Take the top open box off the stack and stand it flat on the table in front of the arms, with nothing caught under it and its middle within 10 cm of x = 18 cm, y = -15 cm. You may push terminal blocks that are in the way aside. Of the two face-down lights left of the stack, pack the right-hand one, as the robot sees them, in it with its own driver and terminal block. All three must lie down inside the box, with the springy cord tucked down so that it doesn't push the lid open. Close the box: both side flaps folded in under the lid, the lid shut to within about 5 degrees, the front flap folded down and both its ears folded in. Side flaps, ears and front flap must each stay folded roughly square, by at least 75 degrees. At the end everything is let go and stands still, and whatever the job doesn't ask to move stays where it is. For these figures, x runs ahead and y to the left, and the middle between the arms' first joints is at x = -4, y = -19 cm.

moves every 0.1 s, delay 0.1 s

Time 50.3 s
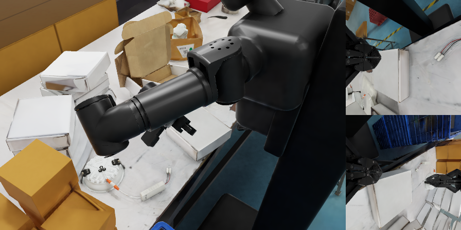C544 R567729474426563475456484588000e645627543 L520715457545582535439500579000e462618369

hold
hold
hold
hold
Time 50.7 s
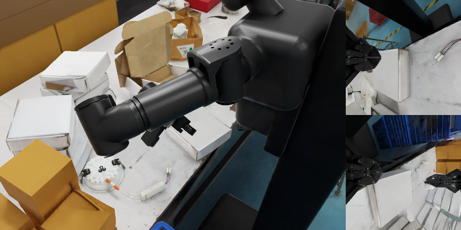C544 R567729474426563475456484588000e645627543 L520715457545582535439500579000e462618369

hold
hold
hold
hold
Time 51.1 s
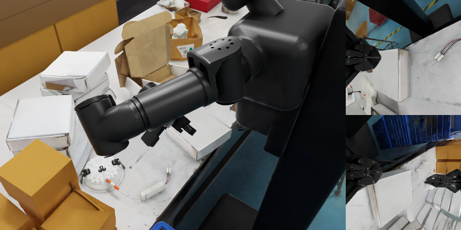C544 R567729474426563475456484588000e645627543 L520715457545582535439500579000e462618369

done
